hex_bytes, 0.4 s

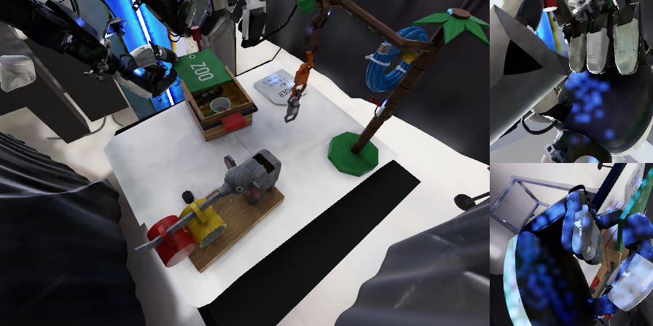R -162 334 493, 97 -14 20, -13 -99 -10, 5, tips 16 87 74, 15 55 78, 15 73 13, 34 72 4, 50 73 -9. L -85 218 415, -6 76 65, -98 6 -17, 13, tips 36 -94 65, 34 -53 67, 19 -73 9, 32 -72 -5, 47 -70 -19. Camera 402, 2 85 52, 100 -2 0

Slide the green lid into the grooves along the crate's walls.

74C80582F8067E07DDFFF800800800800800800800800800800800800800800800800800800800800800FFF800800800800800800800800800800800800800800800
